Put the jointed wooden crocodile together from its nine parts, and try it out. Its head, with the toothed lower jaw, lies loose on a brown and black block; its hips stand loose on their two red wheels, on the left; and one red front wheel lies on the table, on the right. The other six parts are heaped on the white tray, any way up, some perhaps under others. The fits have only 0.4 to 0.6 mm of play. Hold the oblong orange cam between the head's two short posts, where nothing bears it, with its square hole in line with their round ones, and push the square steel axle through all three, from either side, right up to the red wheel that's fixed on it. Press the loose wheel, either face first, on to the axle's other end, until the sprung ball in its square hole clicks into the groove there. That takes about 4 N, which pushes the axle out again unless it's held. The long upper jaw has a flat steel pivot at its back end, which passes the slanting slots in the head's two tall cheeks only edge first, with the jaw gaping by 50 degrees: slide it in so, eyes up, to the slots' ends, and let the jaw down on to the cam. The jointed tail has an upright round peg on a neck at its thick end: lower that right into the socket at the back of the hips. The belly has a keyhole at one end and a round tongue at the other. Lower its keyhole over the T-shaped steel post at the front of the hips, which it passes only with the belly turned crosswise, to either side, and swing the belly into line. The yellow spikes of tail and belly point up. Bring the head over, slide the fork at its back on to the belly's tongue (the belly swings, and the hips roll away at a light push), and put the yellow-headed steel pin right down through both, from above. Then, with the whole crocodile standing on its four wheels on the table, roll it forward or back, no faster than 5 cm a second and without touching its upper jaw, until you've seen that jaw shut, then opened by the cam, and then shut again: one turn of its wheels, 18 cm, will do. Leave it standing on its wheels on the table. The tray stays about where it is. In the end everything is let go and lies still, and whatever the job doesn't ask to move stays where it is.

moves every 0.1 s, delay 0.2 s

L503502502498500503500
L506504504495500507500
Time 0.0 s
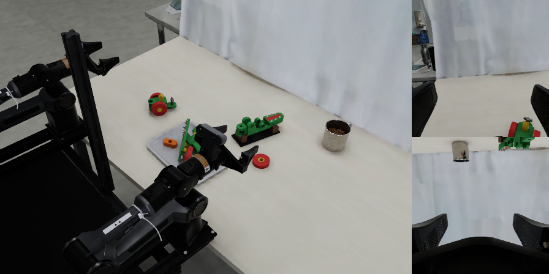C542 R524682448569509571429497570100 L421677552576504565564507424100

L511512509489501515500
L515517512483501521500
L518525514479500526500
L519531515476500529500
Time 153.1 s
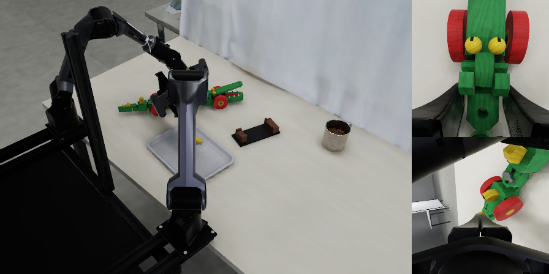C542 R457718545441553561538585463000 L499733559549587510520500402040

R497505506498502502500 L501498500
R500503503 L501498500
R500502503 L501498500
R500502502
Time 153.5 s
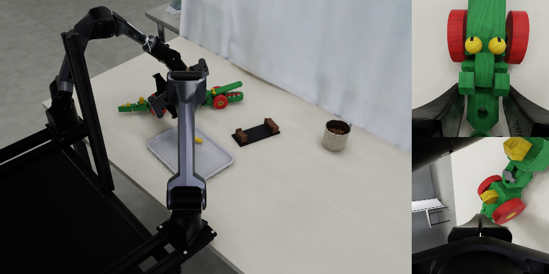C542 R456719546441553561538585463000 L499733559549587510520500402040

R500502502
R500502502
R500502501
hold
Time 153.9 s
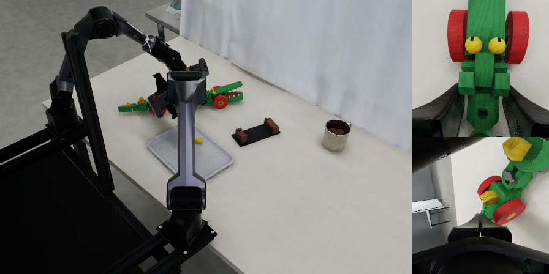C542 R456720547441553561537585462000 L499733559549587510521500402040

hold
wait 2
R496503505
R492506510
R488509514
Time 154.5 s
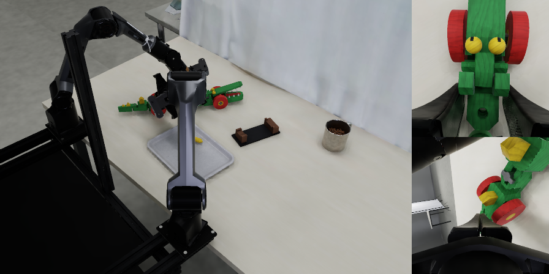C542 R455720548441553561536585461000 L499733559549587510521500402040

R487510515
R489509513
R491508510
R493507508
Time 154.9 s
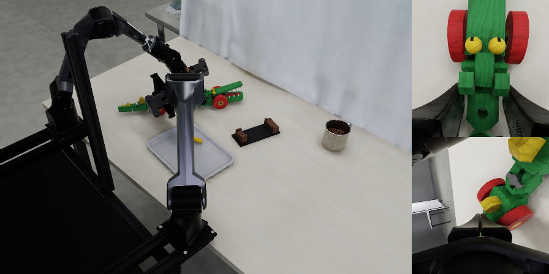C542 R452723552441553561536585461000 L499733559549587510521500402040

R493506507
R496503504
R499501502
hold
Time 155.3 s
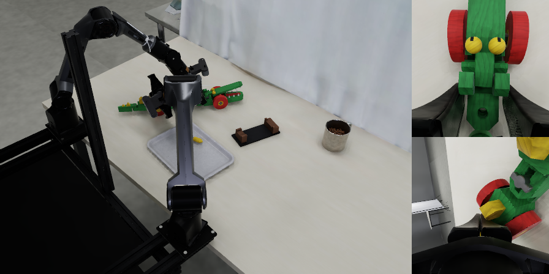C542 R449726554441553560537585461000 L499733559549587510521500402040

hold
L498500500500502500490
L496500499501503501490
L494500499501503501490
L493500499
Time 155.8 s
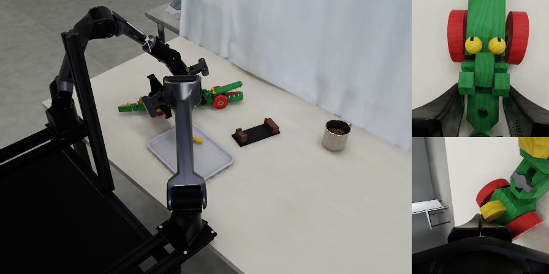C542 R449726554441553560537585461000 L499732559549587509520499402040

L493501499
L493501499
L492501499
L492501499
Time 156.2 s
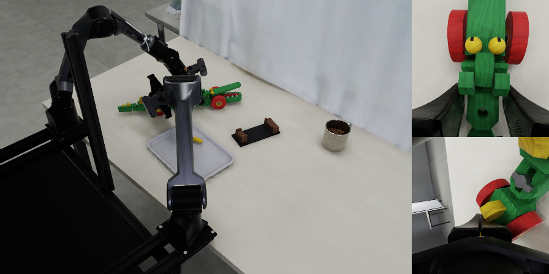C542 R449726554441553560537585461000 L497732559548587508519499402040

L491501500
L491501500
L491501500
L491501501
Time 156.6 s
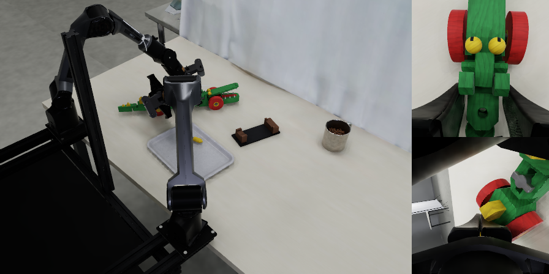C542 R449726554441553561537585461000 L494732558548587508518499402040

L490501501
L490501501
L490501500
L491501500
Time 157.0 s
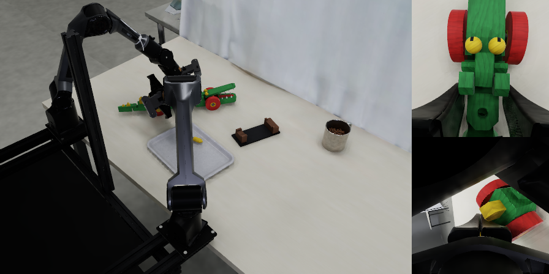C542 R449726554441553561537585461000 L491732558548587508518499402040

L494501501
L496501501
L498501502
L498501502
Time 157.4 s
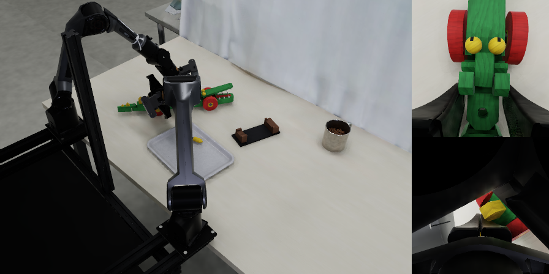C542 R449726554441553560537585461000 L490732557548587508518499402040

L498501501
L498501501
L498501501
L498501501
L498501500
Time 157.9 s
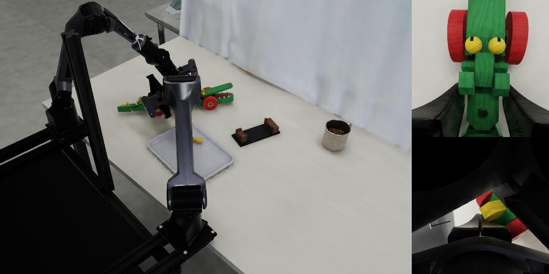C542 R449726554441553560537585461000 L490732558549587509518500402040

hold
hold
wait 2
L500501500500500501530
L499501500500500501530
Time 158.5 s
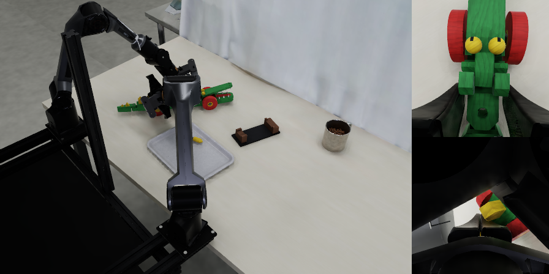C542 R448726554441553560537585461000 L490732558549587509518500402040

L499501500500500501525
L499505499499500501506
L499506498
L499506498
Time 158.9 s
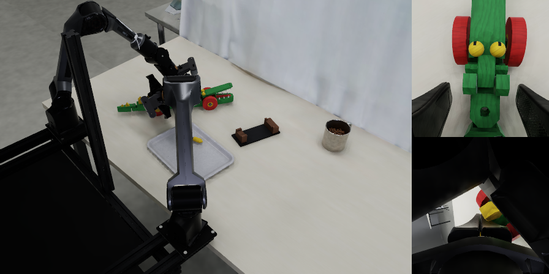C542 R448726554441553560537585461000 L490730558550586510519501402068

L499505498
L499505498
L499505498
L499504499
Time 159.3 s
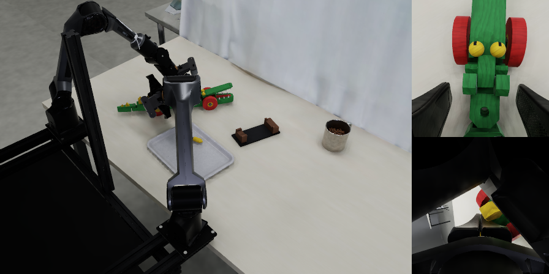C542 R448726554441553560537585461000 L490731558549586510519500402068

L500502499
hold
hold
hold
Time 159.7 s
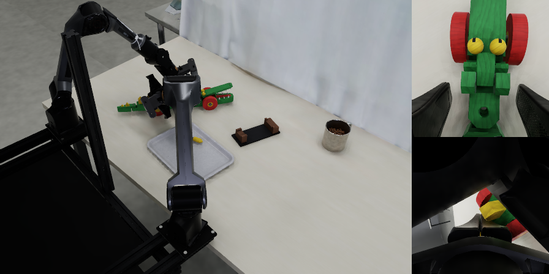C542 R449726554441553560537585461000 L490732558549587510519500402068

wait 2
R506493491501498499500 L500500499
R512487481502495499500 L499501499500501501500
R519480474502496499500
R519475470502496499500
R513460473504499500500
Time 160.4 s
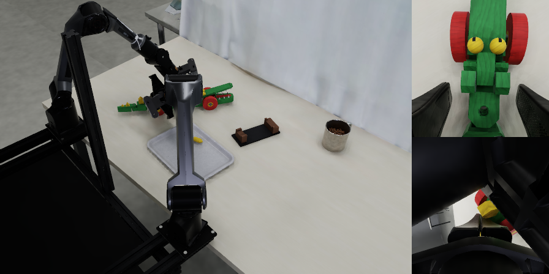C542 R455722550442553561537585462000 L490732558549587509519500402068

R508446476506502501500
R510433479509507503500
R516427481509511504500
R526428483509516506500 L492494497499500502500
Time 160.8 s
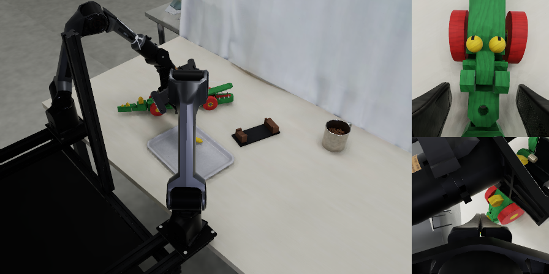C542 R461707544444549566535587465000 L489732558549587509518500402068

R532430484508519507500 L484487493497500504500
R537434483508522509500 L485475491498501502500
R540436482507524510500 L489465491500502500500
R545440480507525513500 L508460479502510499460
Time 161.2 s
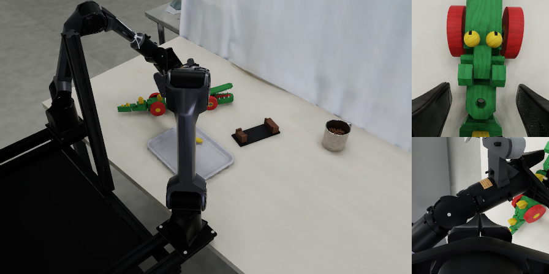C542 R474680540460536584520593470000 L487728556546588507517499401068

R548443479507526515500 L524458466503517499460
R552448476507528518500 L530467444503527505472
R554451474506529519500 L527477430503533511491
R557456470506529522500 L511495422505536520500
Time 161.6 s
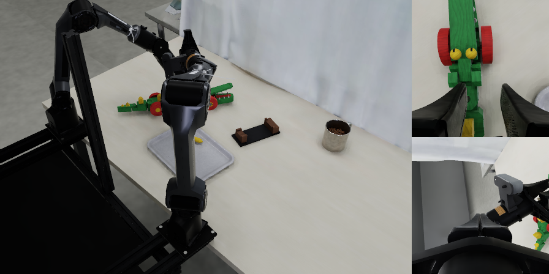C542 R490662534481525595500597475000 L493717548547588502502501400028

R559460468506530525500 L497511420507536527500
R560468464506531529500 L484520430510533530500
R561475461505532533500 L477521441511529529500
R561488457505533538500 L477521460510520523500
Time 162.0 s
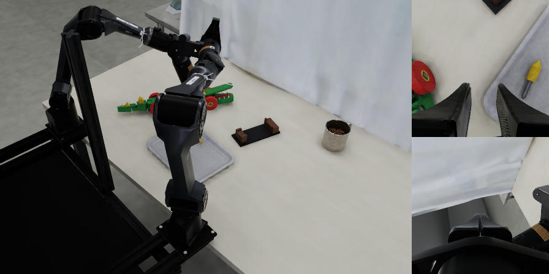C542 R511647524512516598469594488000 L496717522522597493461503408027

R560497455504533542500 L479521474508514518500
R553511458503533546500 L487520487505507510500
R547523461502532548500 L494518495502503505500
R536542469499530549500 L498511499
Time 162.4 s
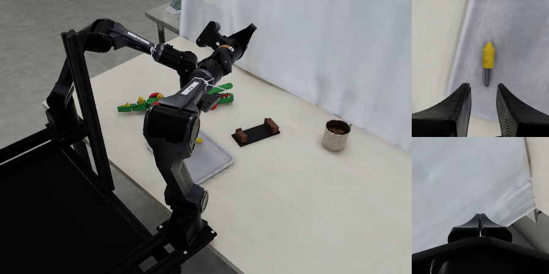C542 R533646509541525588431571512000 L489725510500600501443500418027

R528557475496528549500 L499506500
R517571484492524546500 L499503500
R510582490488520542500
R502581494486515535500
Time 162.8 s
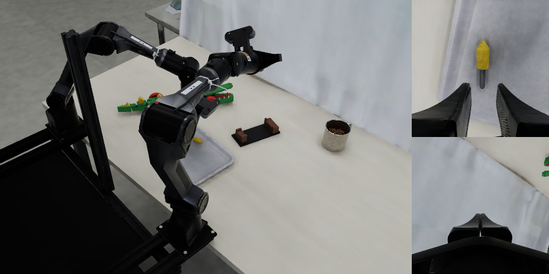C542 R544661498549553569413528540000 L489727510498600501443500418027

R499576495485511529500
R496564496487507521500
R495554497488505516500
R494538498492503510500
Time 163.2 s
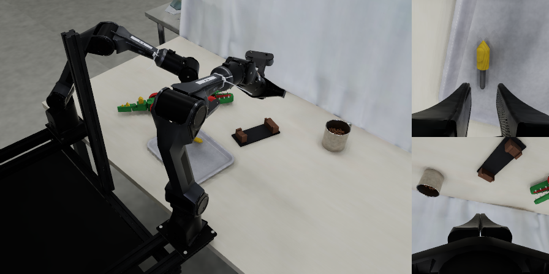C542 R545686495536578551415504553000 L489727510498600501443500418027

R494529498493501507500
R495518499496500504500
R496512500497499502500
R496508500
